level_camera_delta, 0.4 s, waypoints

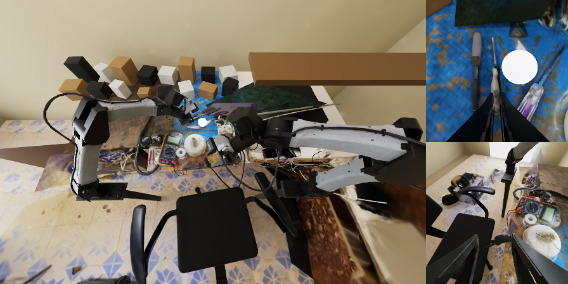R 2 444 153, -77 57 -30, -38 -2 93, 50. L -125 631 479, 51 81 28, 49 0 -87, 12. Camera 657, 1 89 45, 100 -1 0

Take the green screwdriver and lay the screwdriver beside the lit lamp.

R504498500500502500501 L498509503499498502488
